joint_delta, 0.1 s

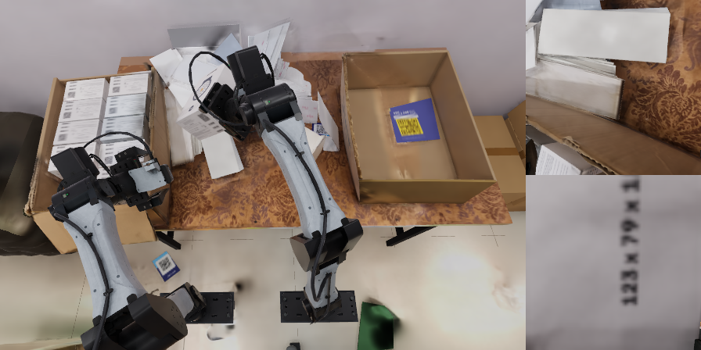R joints 23 111 130 -68 -26 58, 408 86 338, 37 63 -68, -26 -64 -73, 73. L joints 33 77 73 -59 39 99, 312 246 241, 63 -34 -70, -77 -36 -53, 98. Camera 15 -30 881, 41 1 -91, -1 -100 -1

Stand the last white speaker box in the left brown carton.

R500500500500500500460 L489426352808612355501
